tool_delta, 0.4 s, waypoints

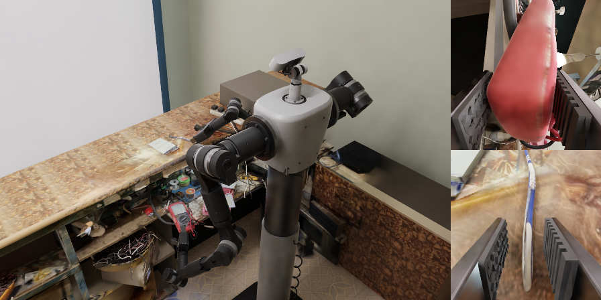R -158 1097 1701, -67 67 31, 41 0 91, 24. L -211 1444 1395, -8 -6 99, 14 -99 -4, 38. Camera 1458, 0 56 83, 100 0 0

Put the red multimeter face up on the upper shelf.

R504500487502504499499 L501504500499500500462
